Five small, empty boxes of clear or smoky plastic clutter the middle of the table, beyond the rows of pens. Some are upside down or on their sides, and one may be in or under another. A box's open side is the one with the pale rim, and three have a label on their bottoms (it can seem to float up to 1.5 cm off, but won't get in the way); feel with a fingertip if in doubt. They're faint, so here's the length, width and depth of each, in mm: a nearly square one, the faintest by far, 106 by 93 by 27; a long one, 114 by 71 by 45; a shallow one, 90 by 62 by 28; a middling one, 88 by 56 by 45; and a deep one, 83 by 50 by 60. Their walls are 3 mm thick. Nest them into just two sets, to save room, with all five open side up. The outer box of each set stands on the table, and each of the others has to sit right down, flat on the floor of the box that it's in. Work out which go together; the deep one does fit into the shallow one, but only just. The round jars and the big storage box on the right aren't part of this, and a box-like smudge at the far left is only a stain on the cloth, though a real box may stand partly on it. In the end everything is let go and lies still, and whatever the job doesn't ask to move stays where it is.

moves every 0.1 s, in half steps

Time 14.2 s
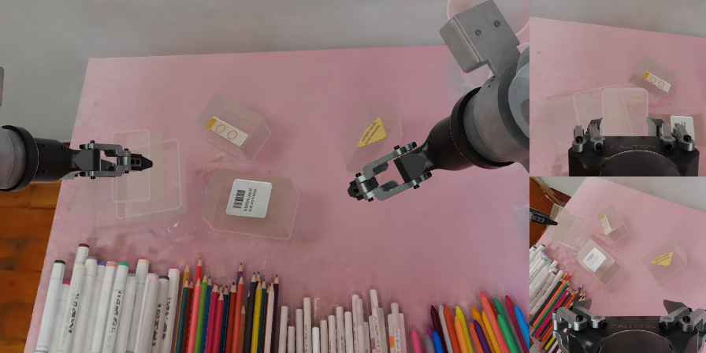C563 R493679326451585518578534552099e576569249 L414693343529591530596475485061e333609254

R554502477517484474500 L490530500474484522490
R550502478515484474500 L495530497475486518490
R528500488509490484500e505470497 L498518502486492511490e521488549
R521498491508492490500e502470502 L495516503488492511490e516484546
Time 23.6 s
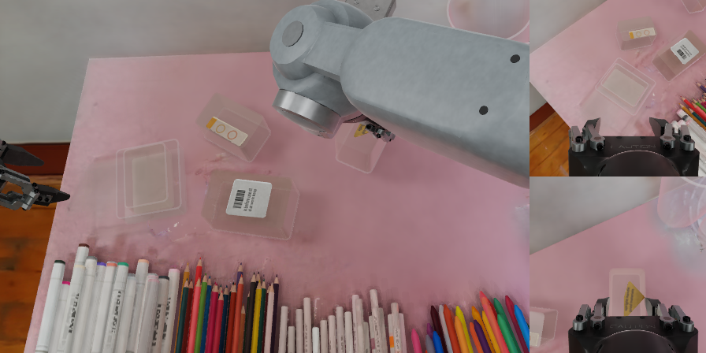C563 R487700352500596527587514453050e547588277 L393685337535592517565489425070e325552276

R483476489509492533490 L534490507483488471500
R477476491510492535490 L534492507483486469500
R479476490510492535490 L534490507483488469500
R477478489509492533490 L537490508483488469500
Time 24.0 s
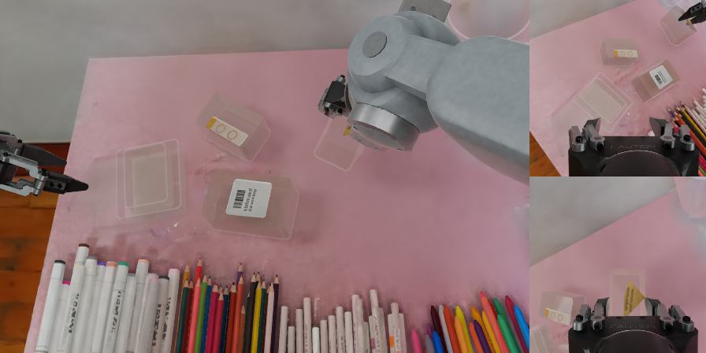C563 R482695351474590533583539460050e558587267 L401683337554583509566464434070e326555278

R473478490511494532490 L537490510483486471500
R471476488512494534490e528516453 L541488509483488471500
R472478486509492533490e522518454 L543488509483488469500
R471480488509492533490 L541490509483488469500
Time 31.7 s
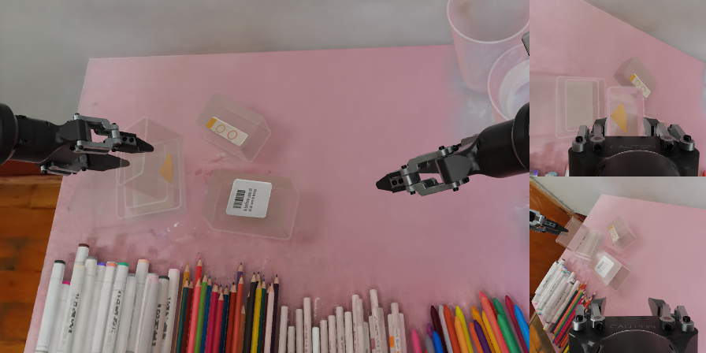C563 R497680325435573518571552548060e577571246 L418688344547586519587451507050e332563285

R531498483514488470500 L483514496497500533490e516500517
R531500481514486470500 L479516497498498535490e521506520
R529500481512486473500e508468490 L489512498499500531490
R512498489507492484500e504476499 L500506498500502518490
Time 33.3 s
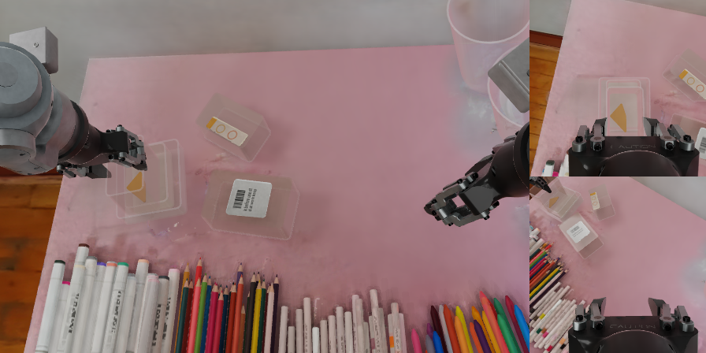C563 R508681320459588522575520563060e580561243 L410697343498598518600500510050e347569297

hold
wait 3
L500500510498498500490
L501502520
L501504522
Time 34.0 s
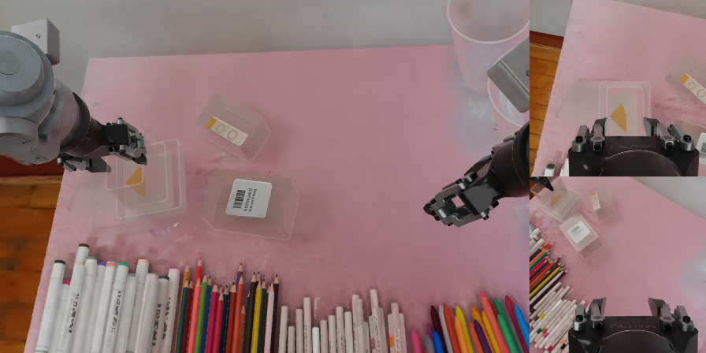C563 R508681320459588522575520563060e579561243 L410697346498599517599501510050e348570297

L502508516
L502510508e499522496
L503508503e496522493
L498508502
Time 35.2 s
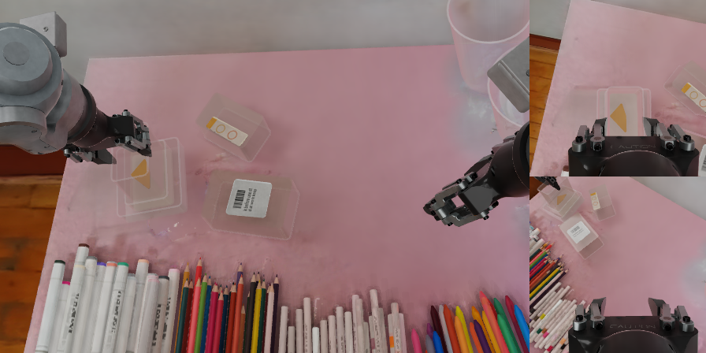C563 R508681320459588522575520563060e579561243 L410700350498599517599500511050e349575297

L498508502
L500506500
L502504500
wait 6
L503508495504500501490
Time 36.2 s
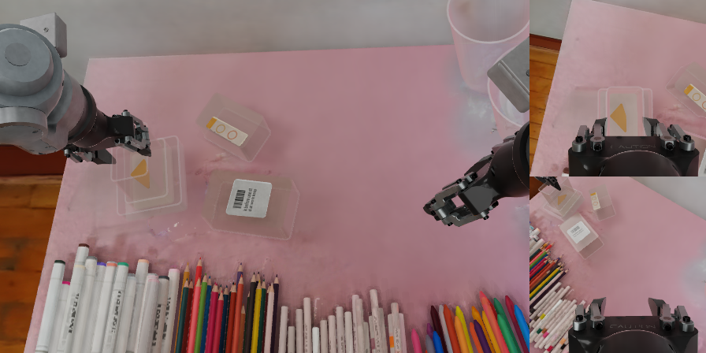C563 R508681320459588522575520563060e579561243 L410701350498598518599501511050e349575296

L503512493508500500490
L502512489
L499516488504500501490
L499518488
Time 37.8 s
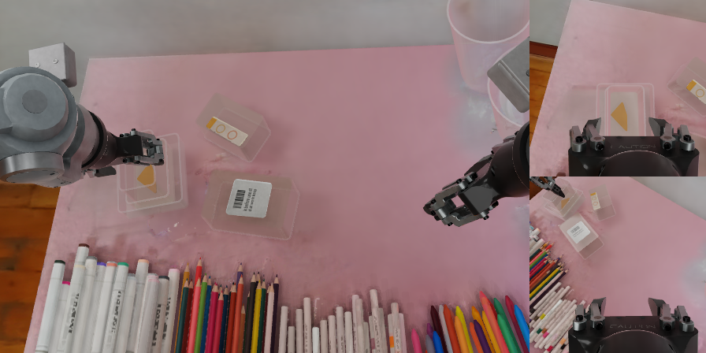C563 R508681320459588522575520563060e579561243 L410705348497597525599501511068e349578296

R473510506504492499532 L498488500
R445520512506484499532 L500476500
R433526511506480499521 L502472500
R440526514506480499505 L504474499
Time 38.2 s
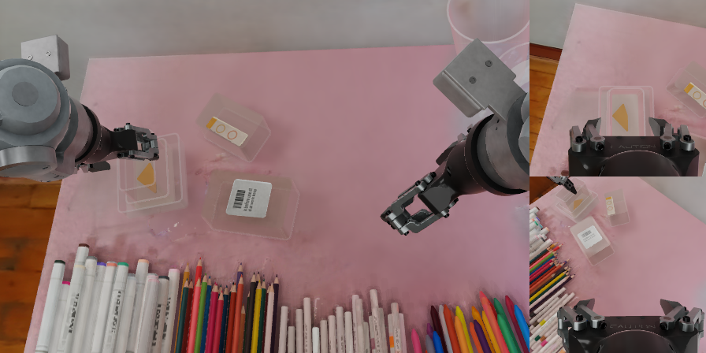C563 R497683323457588521567516572091e576564251 L410701349496597526599501511068e348576295

R440526514506480499500 L502474498
R465518508502488500500 L503484497
R464518506502490498500 L499484496500508498500
R452524515505486497500 L492480494500518498500
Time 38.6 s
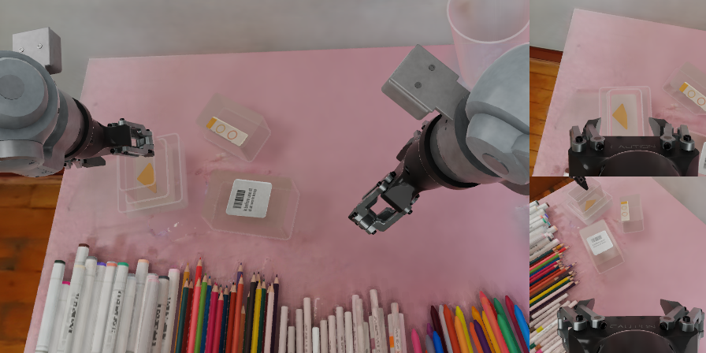C563 R486687326455587519559513579091e571567259 L409697349498597526600501506068e346574294

R431526513506480499500 L488476492502520498500
R465518508502490500500 L494488491502512498500e478496484
R465518508502490500500 L489490488500512498500e475496481
R452524515505484497500 L482486486500518498500
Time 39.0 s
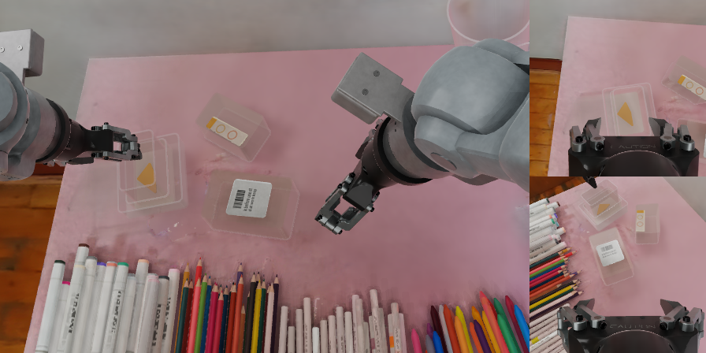C563 R476690328454587517551510586091e565570267 L406694347502596527600500495068e340571291

R433526513506480499500 L475482487502520500500
R463520508502490500500 L487490487502514500500
R469524509503488497500 L484492483502514498500
R454530513505482497500 L475488481502520498500
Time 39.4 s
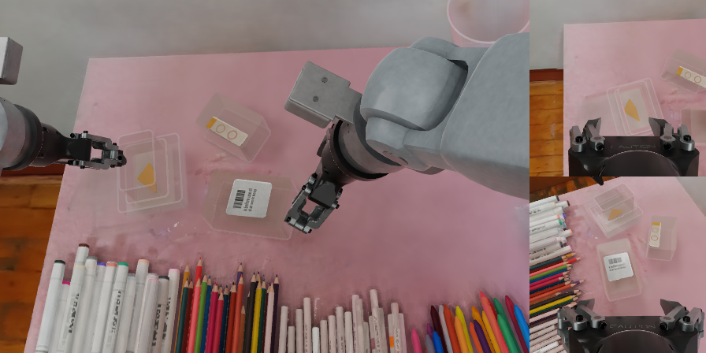C563 R465694331453587515540506591091e557573275 L402691345506596529598499482068e334567286

R435532513506480499500 L463486480500520500500
R467524509504488499500 L482492486500512498500
R479528507503488497500 L483492487500512498500
R477534509505484497500 L478490483500516498500
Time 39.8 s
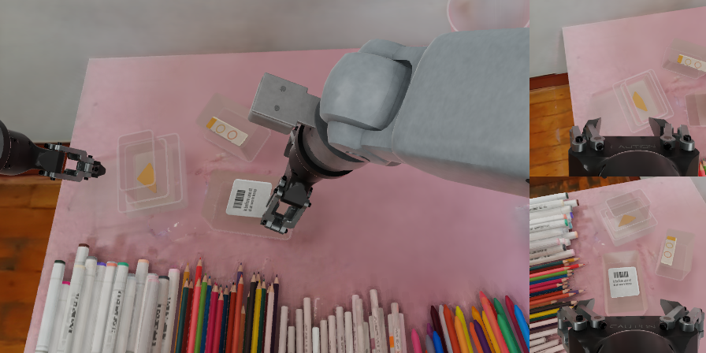C563 R456699333452587513529502596091e548577281 L397689343510595528596499471068e329564281

R466532506504484499500 L472490484502514500500
R481530506503488497500 L480494486502512500500
R491520504502494498500 L491496488500508498500
R500510500 L490494490500508498500
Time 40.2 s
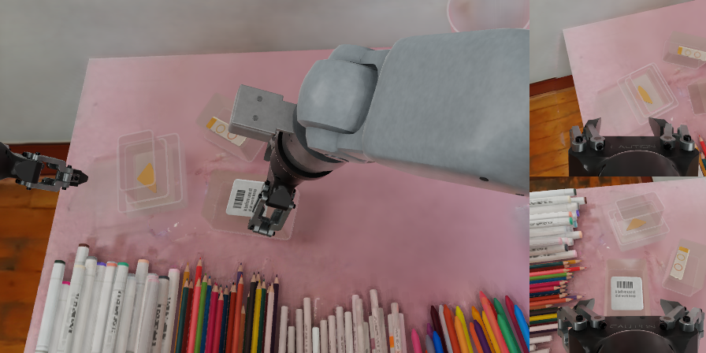C563 R451703334451587511522500598091e543579285 L393688341512595529593499464068e325562277

R504506501 L488494490500510500500e492478492
R504504499 L485496489500510500500e495478495
R503504497 L490496492500510500500
R502504498 L488496490500506500500
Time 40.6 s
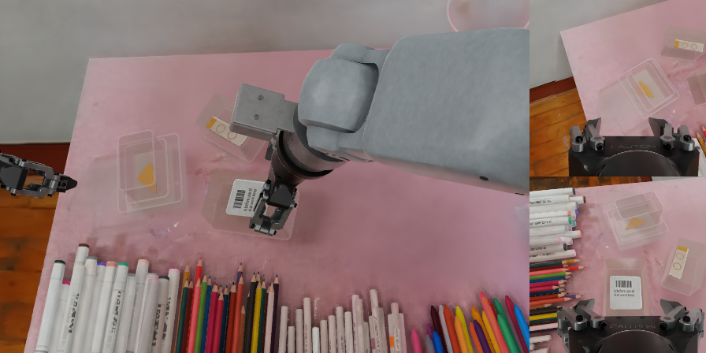C563 R451703334451587511522500598091e542579285 L390687340514595528590499457068e324559275

R502504498 L490494492500506498500
R502504498 L490496490500508498500
L492498494e500482500
L499500494e504484507
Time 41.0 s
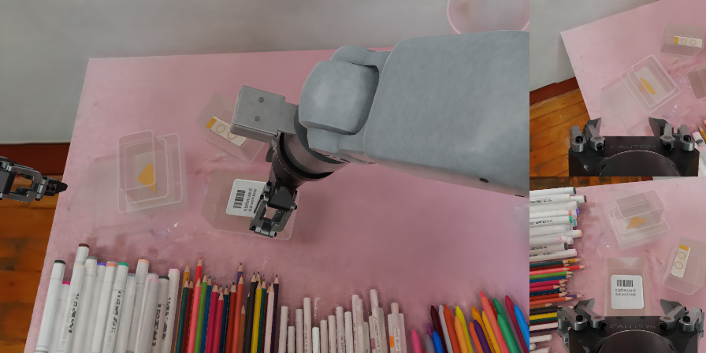C563 R451704334451587511522500598091e542580285 L388686339515595528589499454068e322557273

L505500497
L505500495
L505498497
hold
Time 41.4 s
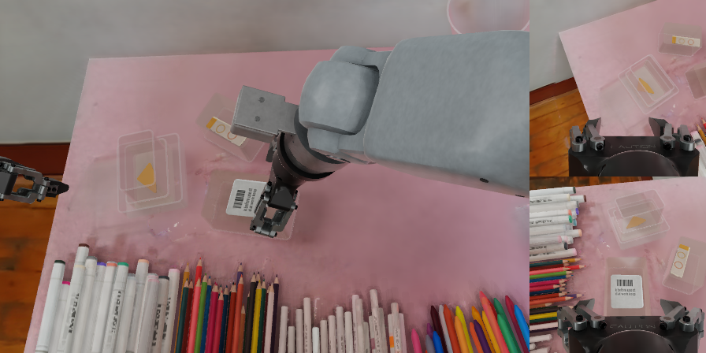C563 R452704334452587511522500598091e542580285 L388686338516595528589499454068e323556274

hold
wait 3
R492512502
R484524504500498500500
R478534503
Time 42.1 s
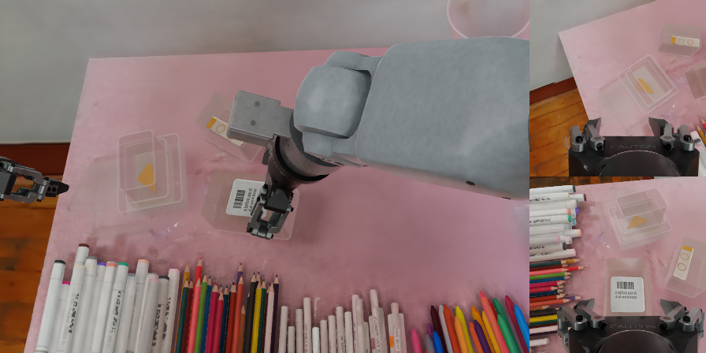C563 R449707334451587510521500598091e540582285 L388686338516595528589499454068e323556274

R481538506
R488526503500500500470 Le509486512
R497512503500500500470 Le509482514
R501504504500500500479
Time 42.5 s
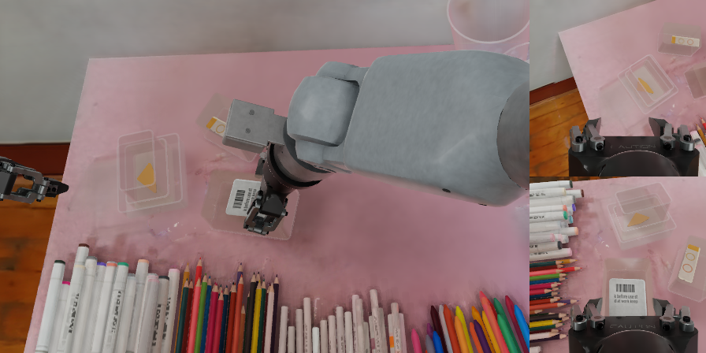C563 R447711335451587510521500598070e536585286 L388686338516595528589499454068e324554275

R500502500500500500492
R502480500500500500492
R502460500500500500492
R497456505492506512490
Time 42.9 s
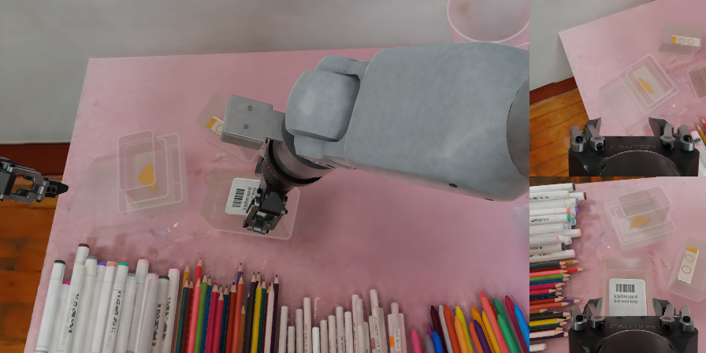C563 R447707334450586509521502598070e538584286 L388686338516595528589499454068e324554275

R491462506485514524490e528512477 Le509484514
R500474508483518524490e527524473 Le511484514
R498478509481518527490
R492474512480516529490 L506498501498498490521
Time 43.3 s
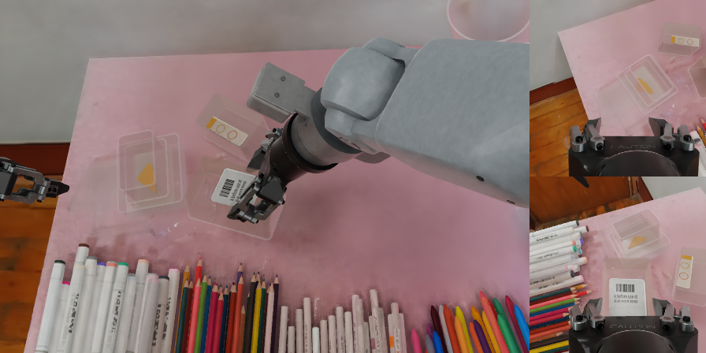C563 R445701334435576504529520593070e542587282 L389686338517595527589497454071e324552276

R497476515481518527490 L515494505498496480521
R498478517481518525490 L514492509500494471515
R492476512479516527490 L520490508500494465500
R491476514481516527490 L516490509500492463500
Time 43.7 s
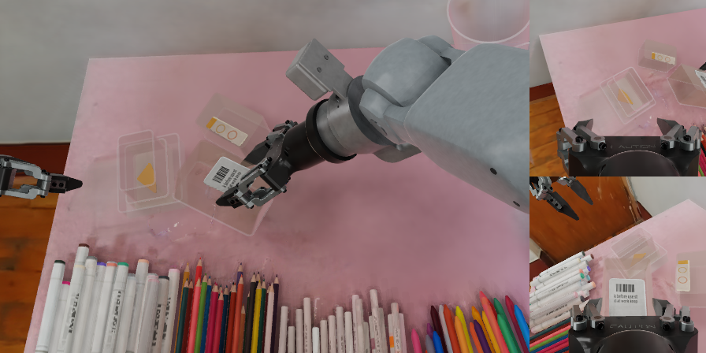C563 R443696336422562502534540585070e542592278 L395684338538588527587476457089e321554272

R489476515481516527490 L519490512498492464500
R487474515481518527490 L519490512498492464500
R487474515481518527490e491538479 L522488514500492463500
R484474512482516529490e487540480 L519490510498492464500
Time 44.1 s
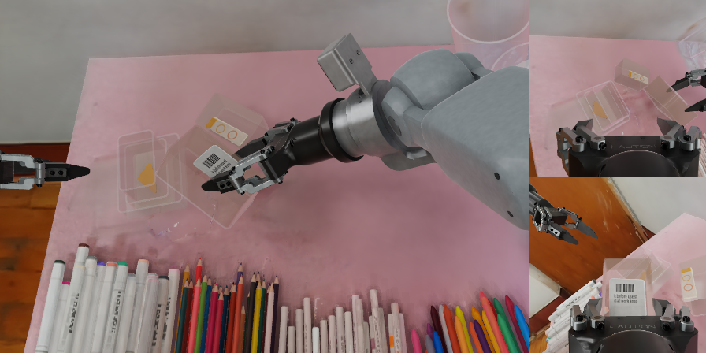C563 R440691338411545504533558574070e541599275 L401681339561575528578451462089e320558269

R485474514480516529490 L521490512498492464500e500532498
R485476516479516527490 L523488513500492463500e504536501
R487476517481518527490 L523486513499492461500
R487474513481516527490 L523490513498492464500
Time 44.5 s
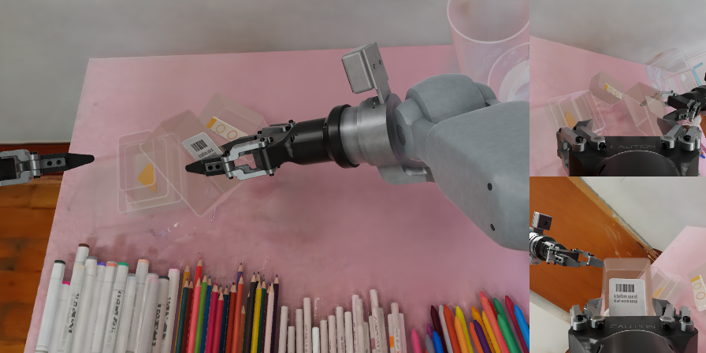C563 R437686340404527509527574561070e537606272 L407678340578555530562429467089e321565270

R486476511479516527490 L523492513498492464500
R485474516479516527490 L525490513500494463500
R484476512479516527490 L523494513500494465500
R487476513479516527490 L524492515500494463500
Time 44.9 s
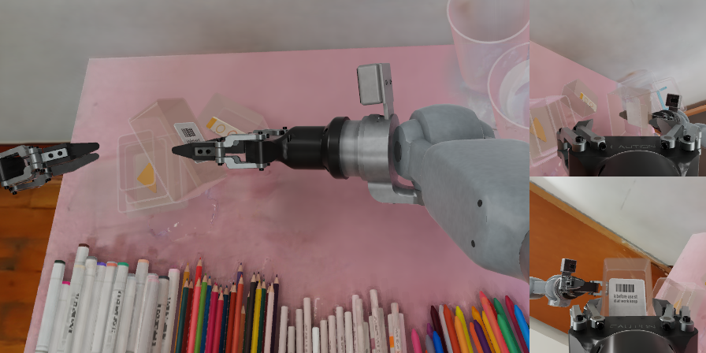C563 R434680342402510517517587546070e533612269 L413675341589530533540413471089e325575273

R486476511479516527490 L523494513500494463500e529566510
R494486508489510517490e485524481 L511500512502496481500e517542502
R493486506491508516490e485524481 L509498512500496484500
R495480513486512520490 L516488515501494475500
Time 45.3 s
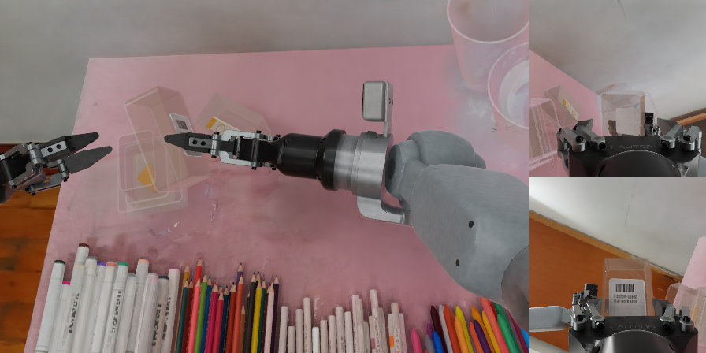C563 R432677344403498525508593536070e530617265 L415674343592513537524407473089e330585274

R492486508487510517490 L519500504499498478500
R493486506491508514490 L514500507500498482500
R494484508491508514490 L511498514500496484500
R494484508491506514490 L516498509501498485500
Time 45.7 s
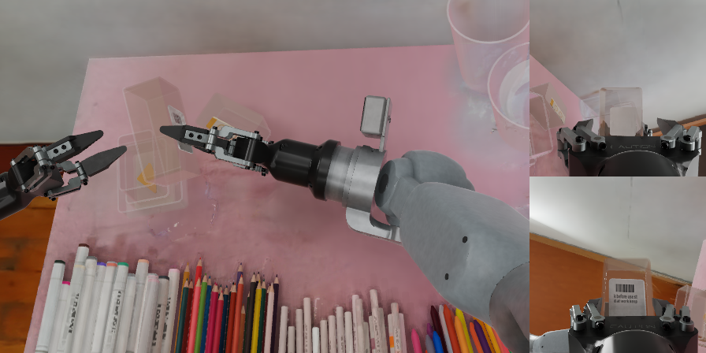C563 R431676345405492530501595530070e528620263 L418674344592501539512404475089e334593275

R491482506491506514490 L516496509501498485500
R495488507494506510490 L512498508502498489500e517530494
R498494502 L507500505e506518492
R498494502 L501496506
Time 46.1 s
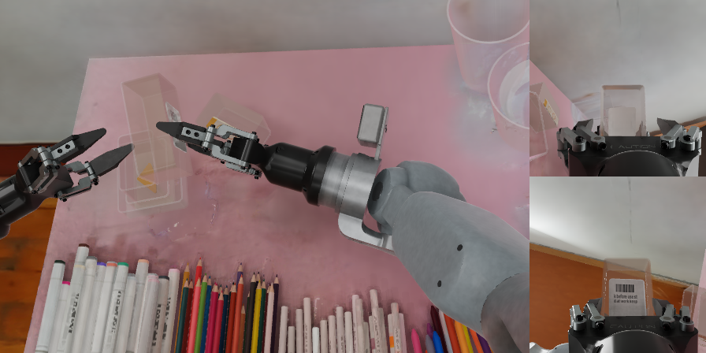C563 R430674345407487534496597526070e527621261 L419673344591494540505403475089e337598273

R498492502 L503496505
R498492502 L504500501
R500496502 L504500501
L505500503
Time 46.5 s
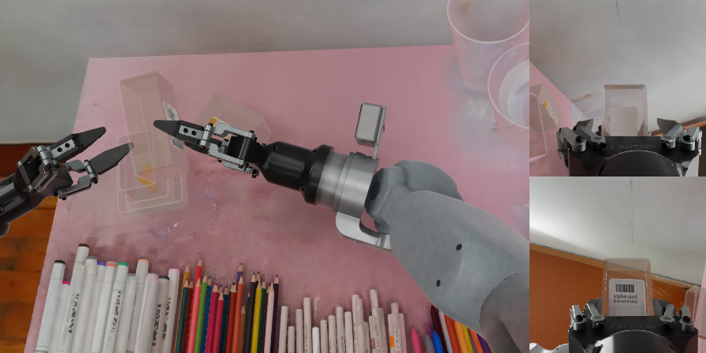C563 R430673345407487534495597526070e527621261 L419673345591494540505403474089e337598274

L505498503
L502498500
hold
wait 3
L509500504
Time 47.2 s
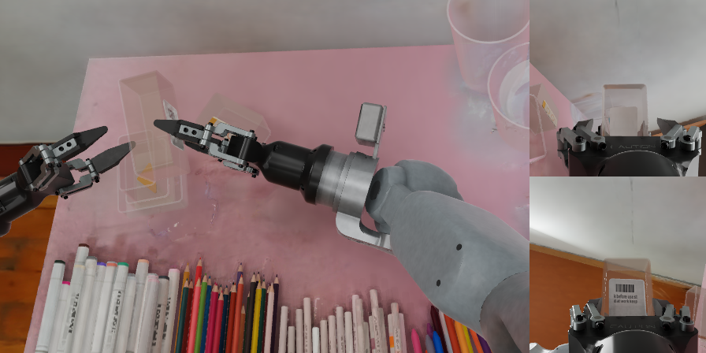C563 R430673345407486534495597526070e527621261 L420673345591494540505404474089e337598274

L516498509
L523496509
L523496509
L518498508
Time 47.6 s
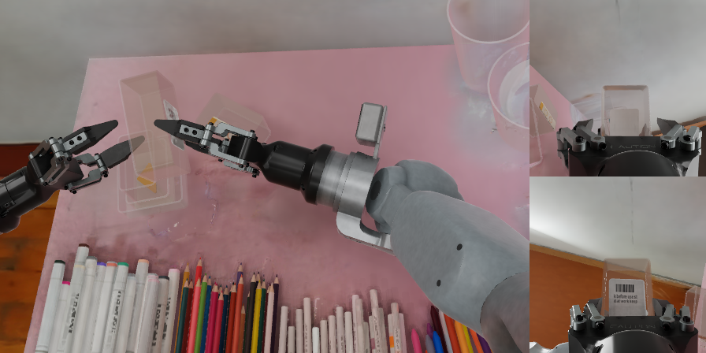C563 R430673345407487534495597526070e527621261 L423673346591494540505404474089e338599275

L516498507e503512493
L516498507e502512491
L512498506
L511498504498502498473
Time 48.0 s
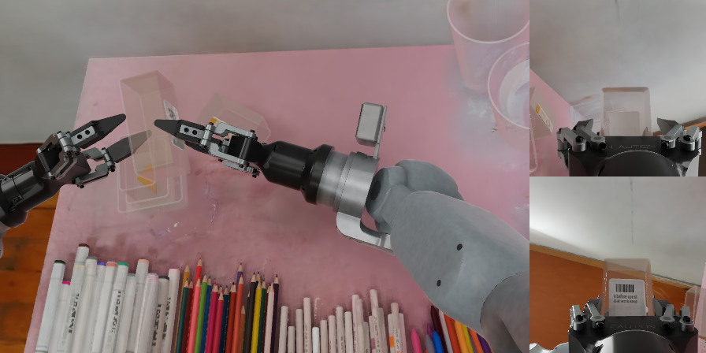C563 R430673345407487534495597526070e527621261 L425673348591494540505404474089e339600274

L513500501498502498473
L507498503500500500481
L502500502500500500493
L502500502500500500493
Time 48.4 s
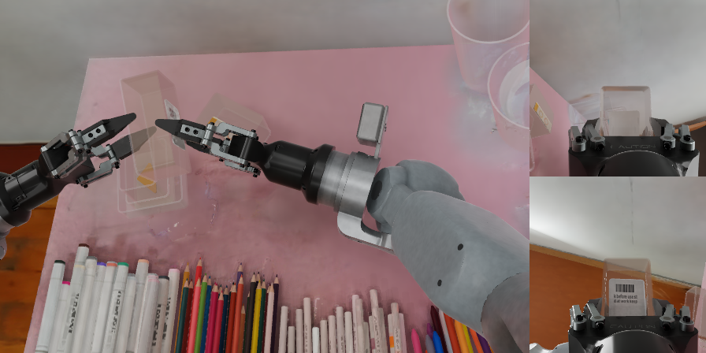C563 R430673345407486534495597526070e527621261 L427672348592494540505403475070e339600275

L500500502500500500493
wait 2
R498500500500500500514
R500500500500500500513
R500500498500500500510
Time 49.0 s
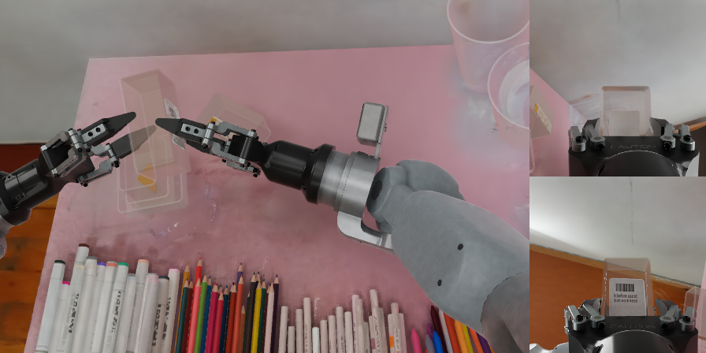C563 R430673346407487534495597526080e527621261 L427672348591494540505403475070e339600275

hold
hold
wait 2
R511502495
R521504493
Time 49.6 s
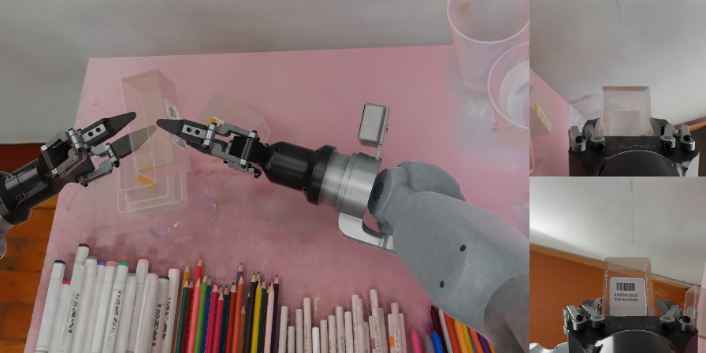C563 R431673345407486534495597526081e528621261 L427672348591494540505403475070e339600275

R536506488
R545508482
R547510479503496485500 L512508497502502508490
R543510480506492472500 L521516495502504518490
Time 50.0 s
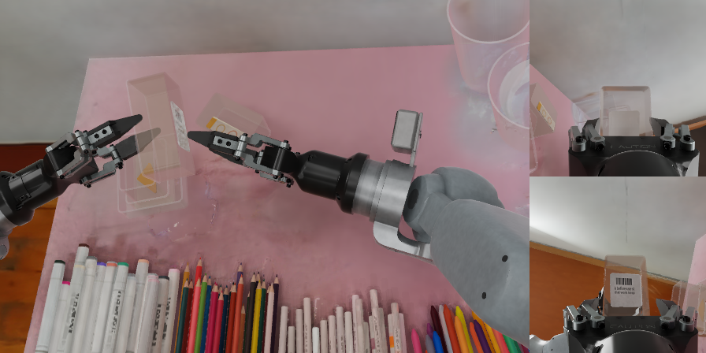C563 R441676342406494533503596526081e536618258 L429674348592498539509404474070e339599275

R542494486511490469500 L526516496504508528490
R540492485511490467500 L526518496506510534490
R543494480511490467500e569454480 L532518495504510534490e480466502
R547494479511490467500e563456478 L535520490504510534490e482470502
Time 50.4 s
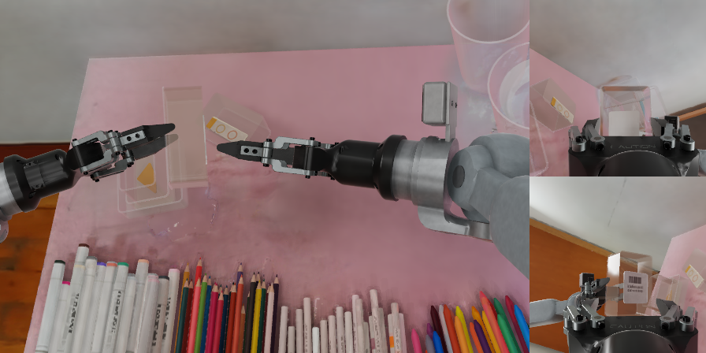C563 R451678338405516527525590534081e552608255 L434680347592521533531410470070e336592277

R551492482509490469500 L538516494504510534490
R556490483509490469500 L538514496506510534490
R559496480511490467500 L541518491504510534490
R560498476511490467500 L539524489504510534490
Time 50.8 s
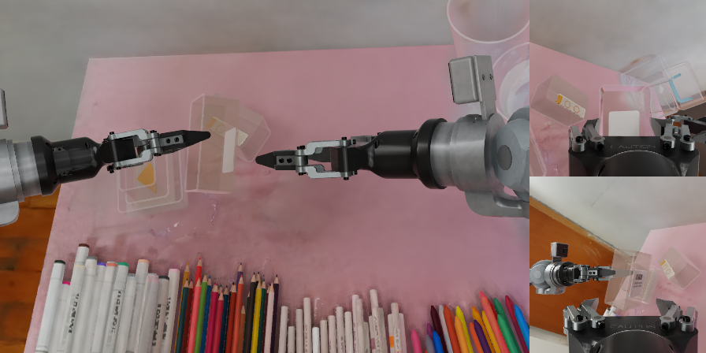C563 R464678334410538523544579543081e563598251 L441685347585545528552422465070e336586281

R561496478509490467500 L544520488504512534490
R562496476509490465500 L544524488504512534490
R534494486506494480500 L529508491502506518490e511500512
R534494486506494482500 L526512490502506520490e513502511
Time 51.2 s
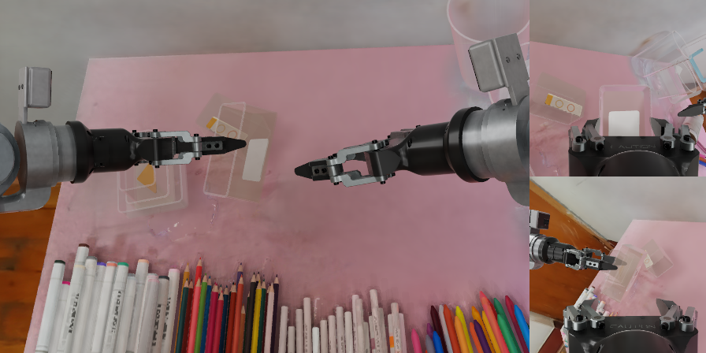C563 R475679331418554521556566549081e570589247 L448690345575561524565436460070e339583286

R554504477508492472500 L525528494503508532490
R543498490506496480500 L534506496502508518490
R534496488506494480500 L529510493502508518490
R552504478507490470500 L518530496503508532490
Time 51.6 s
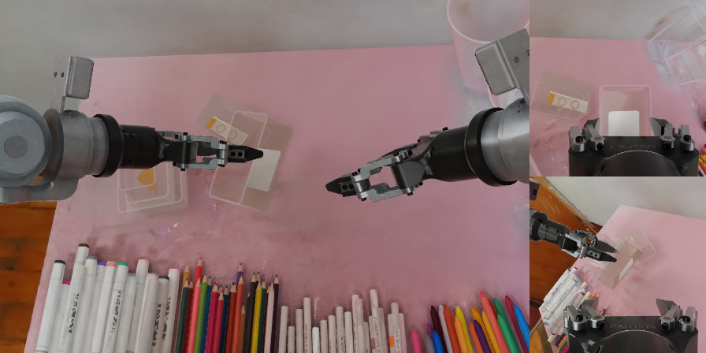C563 R485680327429567521565552555081e574582244 L452695345563574522574450456070e345582291

R567498481509492467500 L541522493504512534490
R561498480509492467500 L537524492504510534490
R557498479509490465500 L527526494504510536490e562510531
R549498481509490469500 L524524497504510534490e564512529
